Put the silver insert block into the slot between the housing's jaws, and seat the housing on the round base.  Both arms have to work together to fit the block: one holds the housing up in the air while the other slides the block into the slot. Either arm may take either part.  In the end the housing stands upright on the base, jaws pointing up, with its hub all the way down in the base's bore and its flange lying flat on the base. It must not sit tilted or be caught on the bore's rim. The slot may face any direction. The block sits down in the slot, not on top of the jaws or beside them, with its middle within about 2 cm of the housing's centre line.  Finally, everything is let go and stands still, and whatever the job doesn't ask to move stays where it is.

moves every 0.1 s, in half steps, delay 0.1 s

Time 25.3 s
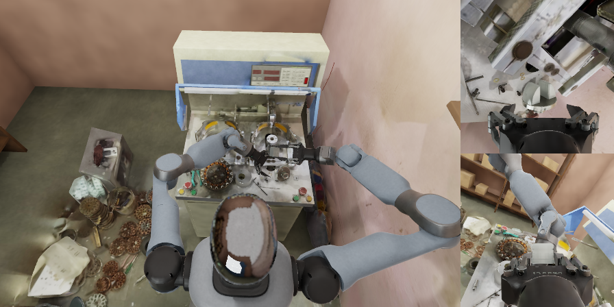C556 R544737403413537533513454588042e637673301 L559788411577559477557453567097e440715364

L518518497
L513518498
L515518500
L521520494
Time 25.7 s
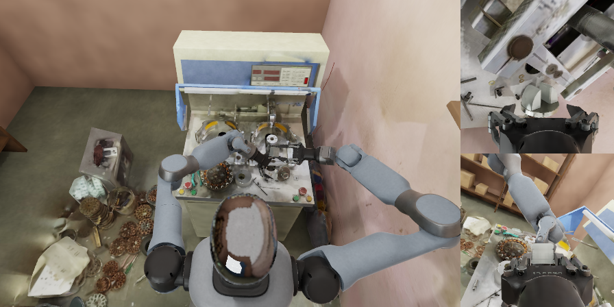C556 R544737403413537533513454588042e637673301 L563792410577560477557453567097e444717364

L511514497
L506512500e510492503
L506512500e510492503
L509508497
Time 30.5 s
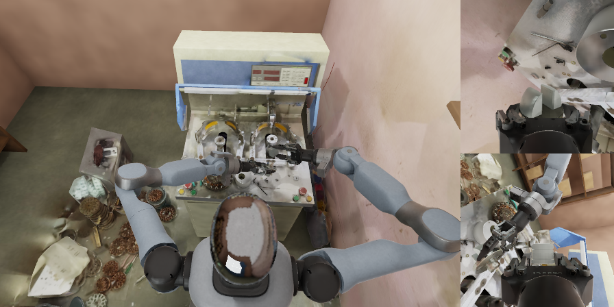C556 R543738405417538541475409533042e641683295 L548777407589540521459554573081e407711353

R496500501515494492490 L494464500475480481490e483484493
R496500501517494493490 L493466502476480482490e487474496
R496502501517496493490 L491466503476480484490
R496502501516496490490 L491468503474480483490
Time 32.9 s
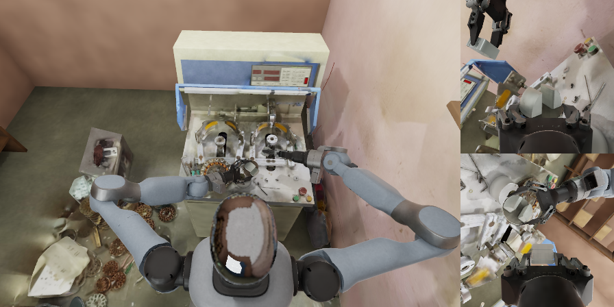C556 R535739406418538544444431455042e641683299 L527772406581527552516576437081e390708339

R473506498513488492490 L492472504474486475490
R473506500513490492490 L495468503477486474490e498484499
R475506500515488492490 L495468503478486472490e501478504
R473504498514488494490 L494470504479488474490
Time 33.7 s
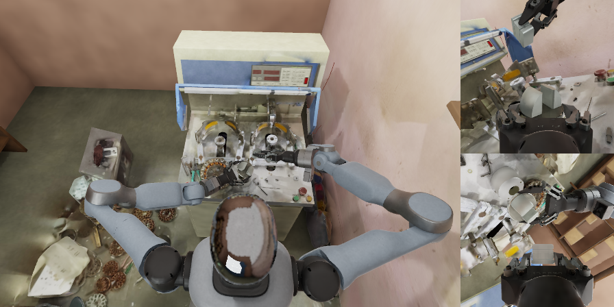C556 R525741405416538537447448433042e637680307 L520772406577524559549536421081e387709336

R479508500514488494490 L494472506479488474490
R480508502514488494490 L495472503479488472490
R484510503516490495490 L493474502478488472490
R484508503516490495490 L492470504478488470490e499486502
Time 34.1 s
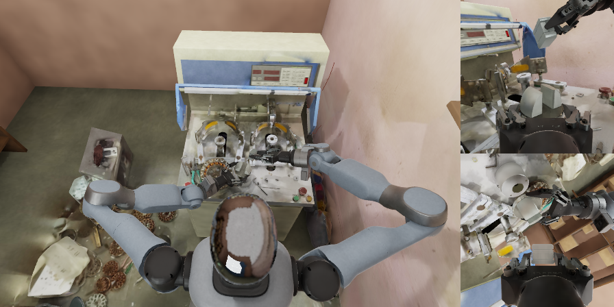C556 R521743405414538534451458424042e635679311 L517772406575523562561511422081e387708335

R485510501514490494490 L501466504492494480490e506474513
R485510501516488495490 L508472502502500494490
R487512502516488495490 L511470504
R486512504514490494490 L509472505504500495490
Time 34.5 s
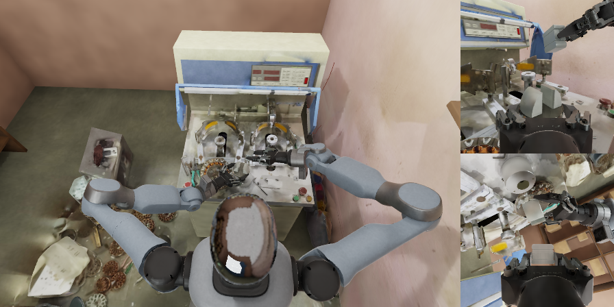C556 R518745405413538532456470415042e633679314 L515772406574522563565499424081e387706336

R487512502514490494490 L508472507506500496490
R487512502516490495490 L509472505506500496490e509480511
R489514503516490495490 L510474503e510478514
R489514503516490495490 L509474505
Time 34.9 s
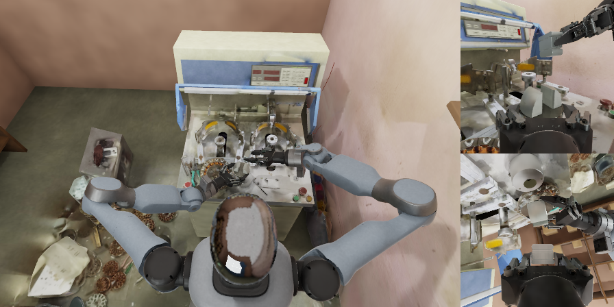C556 R515747405412538529462482409042e632679318 L515772406574522564565499424081e388705337

R495510503509494497490 L508472507
R496510501507496498490 L508472507
R495510503509494497490 L508472507
R493512502509494497490 L508472507
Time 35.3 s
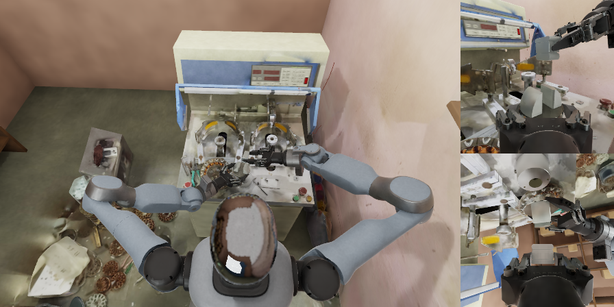C556 R513749405412538527467491406042e630679320 L516771406574521564565499424081e388704337

R495510503509494497490 L505478504
R496512501509494497490 L504486501
R495510503509494497490 L502492501
R497510503507496498490 L501494503
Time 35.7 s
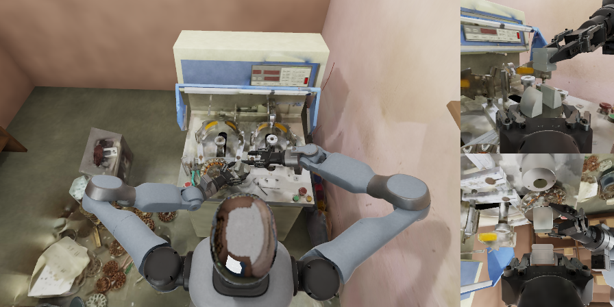C556 R512750405411538526471498404042e629679322 L516769407574520564565499424081e388704337

R499506502 L501494503
R501504503 L501494503
L501494503
L501494503
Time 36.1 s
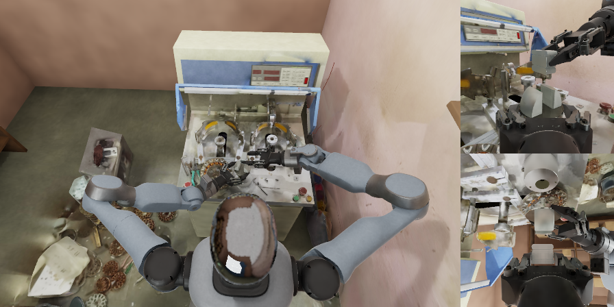C556 R512750405411538526472500404042e629679322 L516769407574520564565499424081e388704337

L501494503
hold
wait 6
R498504499499500496490
R496508499497500491490
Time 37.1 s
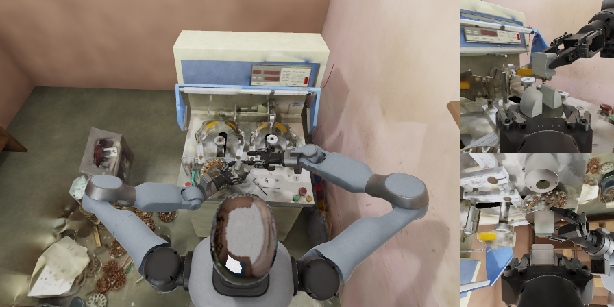C556 R512751406412539526472500404042e628679323 L517768407575519564565499424081e388704337

R495508496497500489490
R495506496497500489490
R495506496497498491490
R494504498499498491490
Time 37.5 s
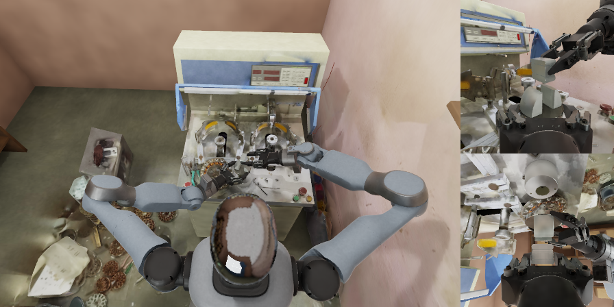C556 R512753405415546525472500404042e627677324 L517768407575519564565499424081e388704337

R496506499497500491490
R496506499497500489490
R495506496497500489490
R497504497499498491490
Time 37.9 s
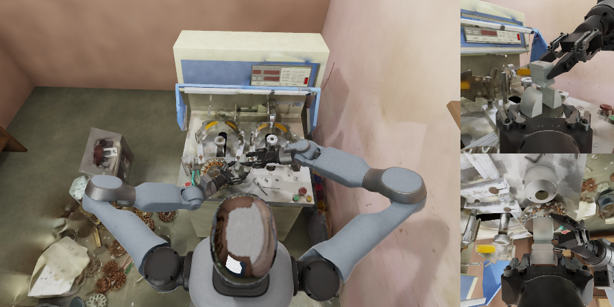C556 R511755405418553524472500404042e625674325 L517768407575519564565499424081e388704337

R499504497
R500506500
R502508501
R500510500
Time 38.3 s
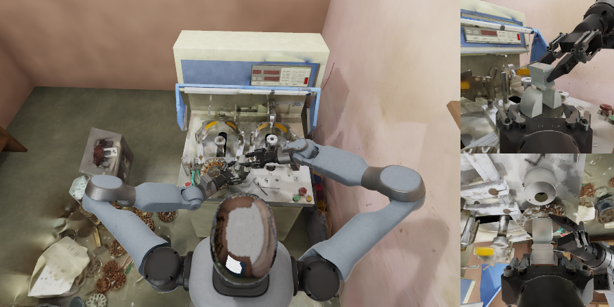C556 R510756405420555523473500404042e624673326 L517768407575519564565499424081e388704337

R497508501
R496506501
R497504501500500506490
R500506500503500511490
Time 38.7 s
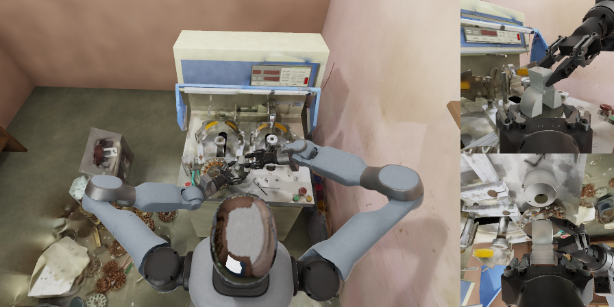C556 R510757405419554523473500404042e624674327 L517768407574519564565499424081e388704337

R504508499504502514490
R503508499504502514490
R503508497503500511490
R503508499501500509490
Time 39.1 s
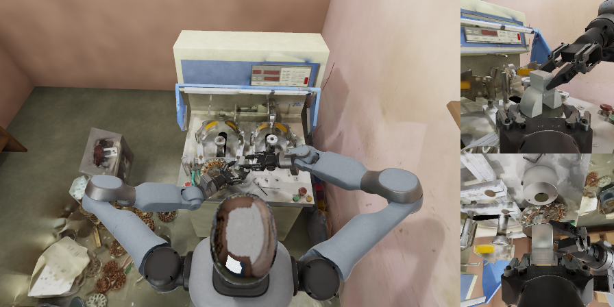C556 R510759405415546525472500404042e626678326 L516768407574519564565499424081e388704337

R504506501503500509490
R502506501503500509490
R502506501
R502504501
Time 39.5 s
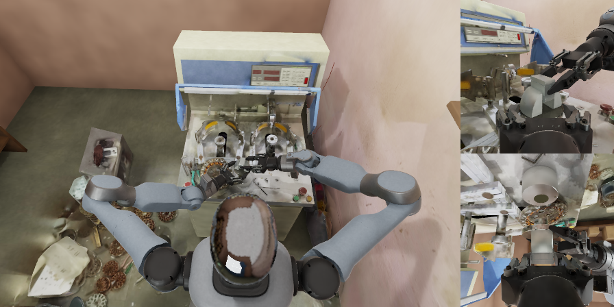C556 R511761405412540526472500404042e626682326 L516768407574519564565499424081e388704337

R502504501
R500506500
R500508500
R499510502
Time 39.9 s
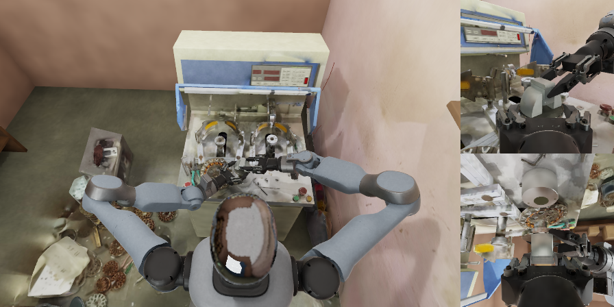C556 R511762405412540526472500404042e626683327 L517768407575519564565499424081e388704337

R500510500
R500510500
R500510500
R500510500
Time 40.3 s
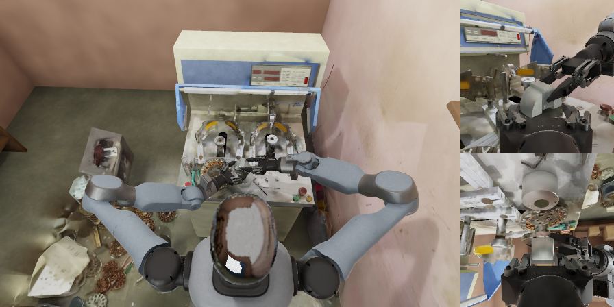C556 R511764405412540526472500404042e626684327 L517768407575519564565499424081e388704337

R502508501
R502504501
hold
hold
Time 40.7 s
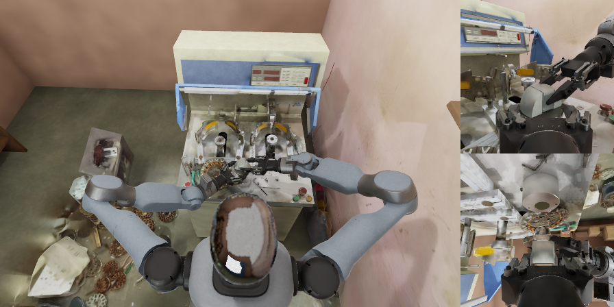C556 R511765405412540526472500404042e626684328 L517768407575519564565499424081e388704337

hold
R501500498500500500514
R500500500500500500514
R500500500500500500513
R503500499500500500505
R507496498 L500508500
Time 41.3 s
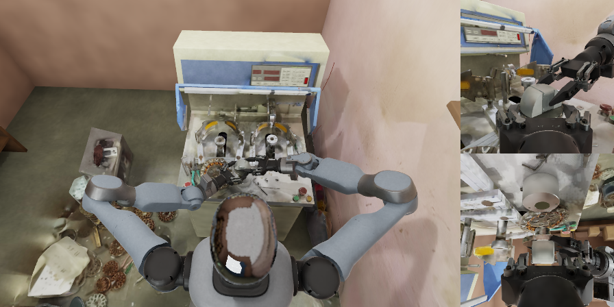C556 R511765405412540526472500404054e626684328 L517768407575519564565499424081e388704338

R509492497 L500516500
R514490496 L498522499
R517490493 L496522501497500501490
R519488493 L497524501
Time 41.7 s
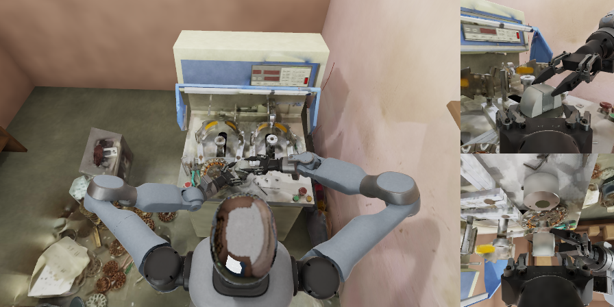C556 R513763405412539526472500404055e627684326 L517771407575519564565499424081e389705338

R519488493 L497522501
R519488493 L498524499
R520490492 L497522501e511502512
R510494495 L498514499e510496509
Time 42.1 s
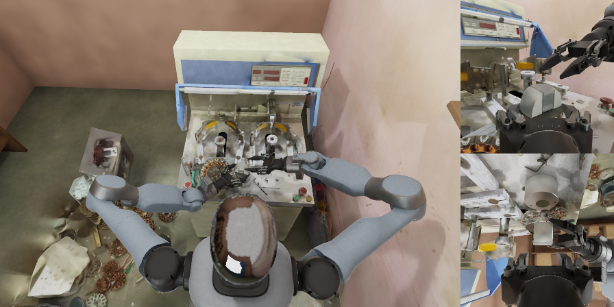C556 R516761404412539526472500404055e629683323 L517775407575520563565499424081e390706339

R508496494 L497512503
R511494493 L498508506
R512492495 L497512503
R508496496 L497510501
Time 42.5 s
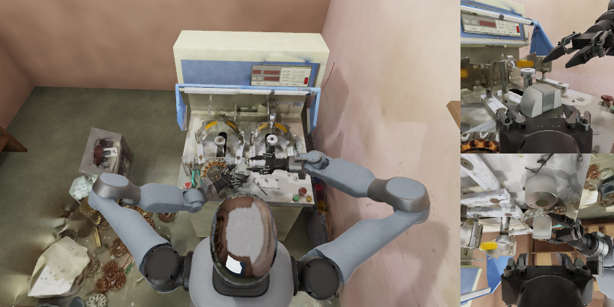C556 R518759403412539526472500404055e631682320 L517777407575520563565499424081e392706341

R506498496 L497508501
R508498494 L499508502499500502490
R509496497 L497510501
R509496497 L497512501
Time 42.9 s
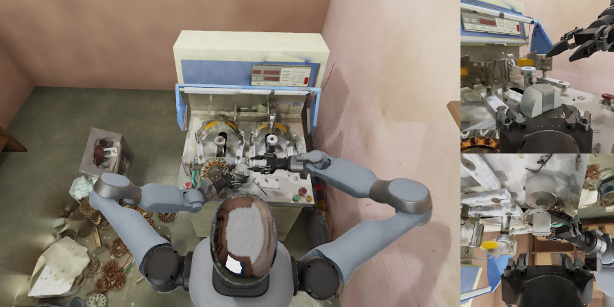C556 R520758403412539526472500404055e631682319 L517778407575521563565499424081e392707341

R508498496 L497510501
R505500497 L498508499
R501502496
hold
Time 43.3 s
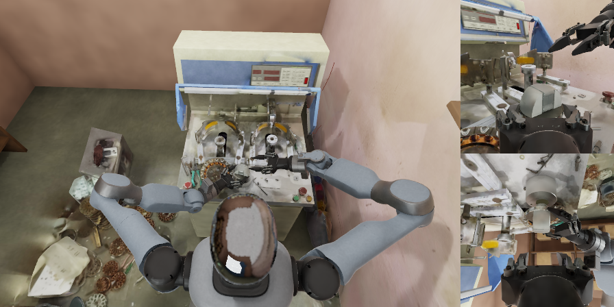C556 R521757402412539526472500404055e632682318 L516780408574521563565499424081e392707341

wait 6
L501504498
L501506496
L501510496
L500510500
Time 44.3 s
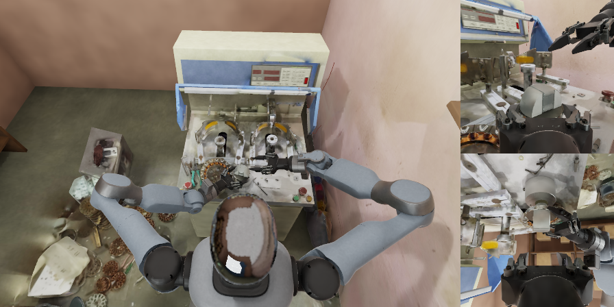C556 R521757402412540526472500404055e632682318 L517781407575521563565499424081e393708342

L499510502
L497506501
L497506501
L499508502
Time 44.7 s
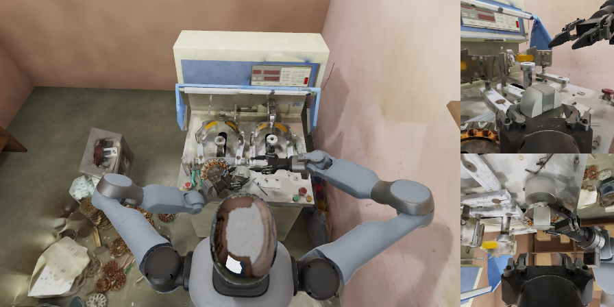C556 R521757402412540526472500404055e632682318 L517782407575521563565499424081e393709342

L499510502
L497510501
L497508501
L499510502
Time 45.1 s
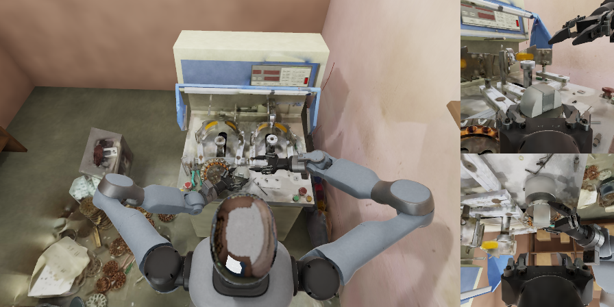C556 R521757402412540526472500404055e632682318 L516784407575521563565499424081e394710342

L500510500
L497510501
L497510501e508498507
L499506502e508496509
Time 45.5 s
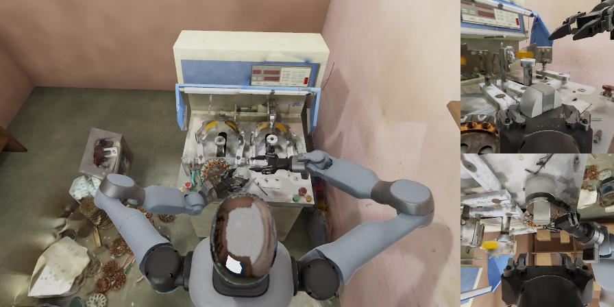C556 R521757402412540526472500404055e632682318 L516786407575521563565499424081e395711343

L499506502
L499504504
L499508502
L500508500
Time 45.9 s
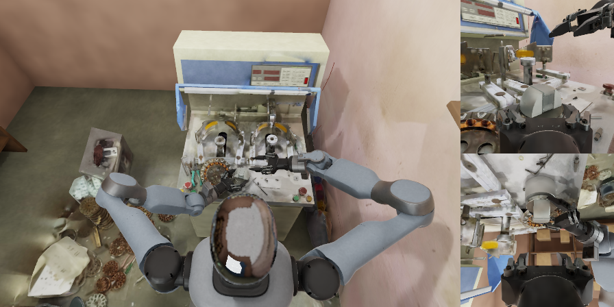C556 R521757402412540526472500404055e632682318 L517787407575521563565499424081e396711344

L500508500
L497510501
L497510501
L496510499
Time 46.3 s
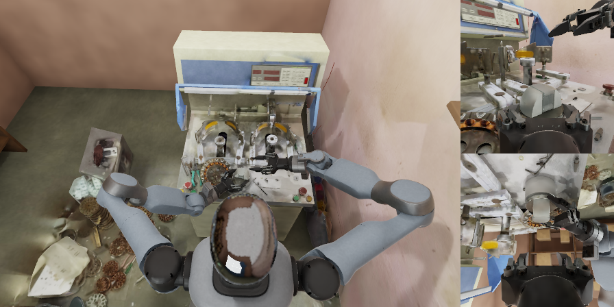C556 R521757402412540526472500404055e632682318 L517787407575520563565499424081e396711344

L496510499
L496510499
L496510499
L496510499
L496510499
L500500500500500500490
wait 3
L500502500500500500523
L500502500500500500523
L498502499500500500520
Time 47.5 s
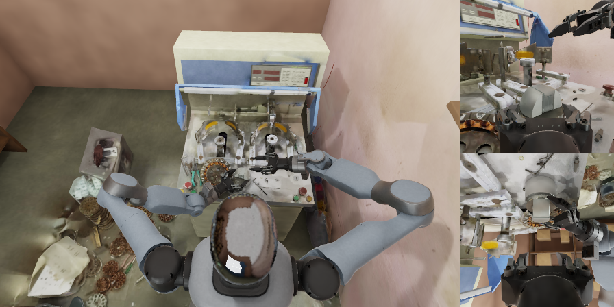C556 R521757402412540526472500404055e632682318 L517786408575519563565499424095e396712344

L497508497499500502508
L493506496
L490506493
L478490484
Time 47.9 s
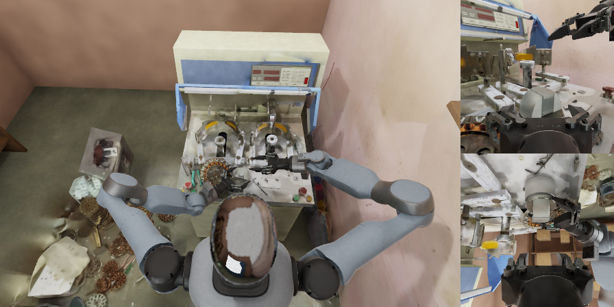C556 R521757402412540526472500404055e632682318 L517785407575518563564499424102e395711343

L468476475
L460460466
L457450457
L453446456
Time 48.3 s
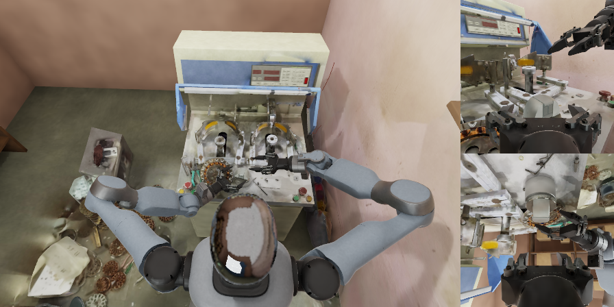C556 R521757402412540526472500404055e632682318 L511778403575518564565500424102e388706337

L453444456
L474470471e461488443
L494496486e485504476
L500510494
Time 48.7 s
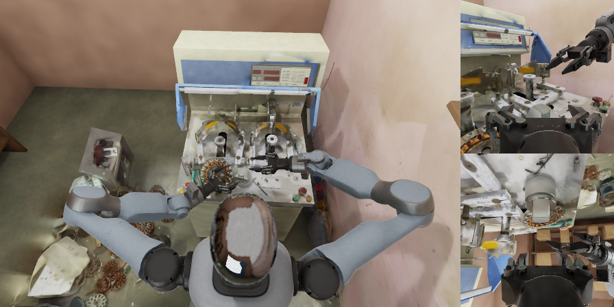C556 R521757402412540526472500404055e632682318 L504768397575518564565500424102e379700325

L497510497
L497510497
L495510496
L495510496
L497510497
L497512497
L497512497
L497510497
L497510497
L497510497
L497510497
L497510497
L499508497
L499506497
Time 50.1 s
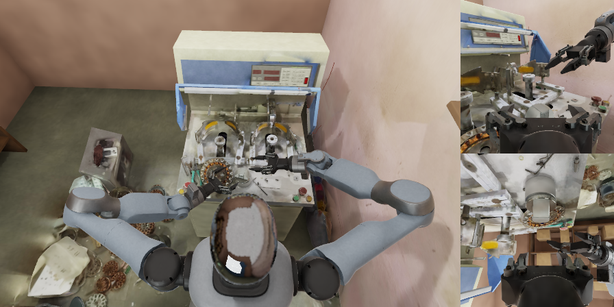C556 R521757402412540526472500404055e632682318 L504768397575519563565500424102e379701325

L498504499
L498504499
L498504499
L498504499
L498504499
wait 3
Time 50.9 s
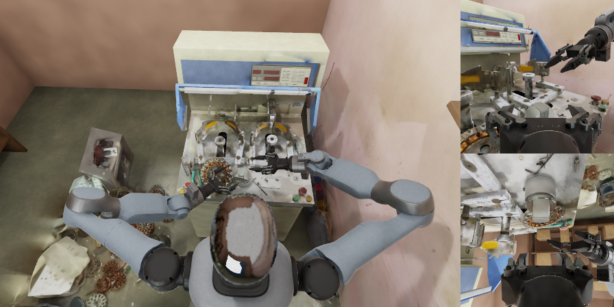C556 R521757402412540526472500404055e632682318 L504769396575519563565500424102e379701325

hold
hold
hold
hold
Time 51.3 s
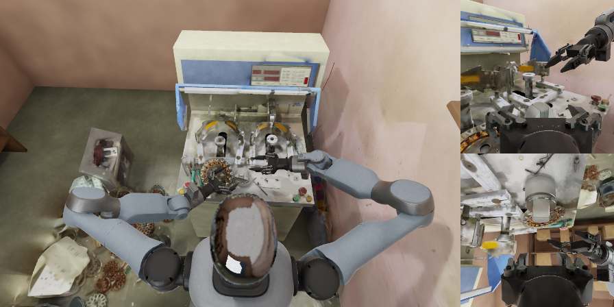C556 R521757402412540526472500404055e632682318 L504769396575519563565500424102e379701325

hold
hold
hold
hold
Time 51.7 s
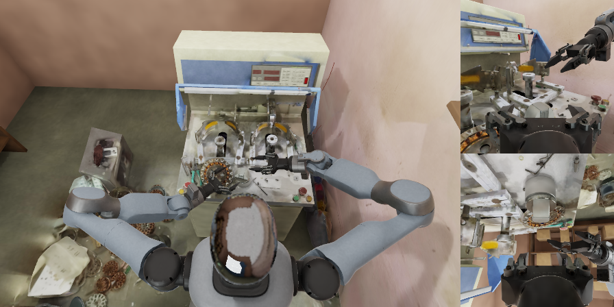C556 R521757402412540526472500404055e632682318 L504769396575520563565500424102e379701325

hold
hold
hold
hold
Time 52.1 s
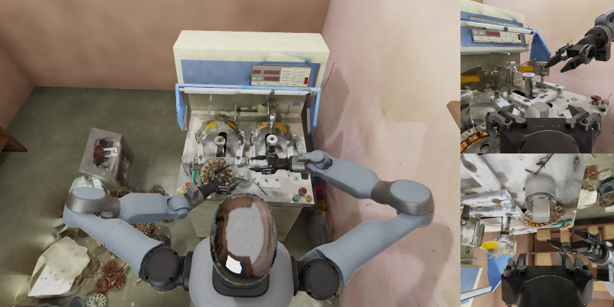C556 R521757402412540526472500404055e632682318 L504769396575520563565500424102e379701325

done
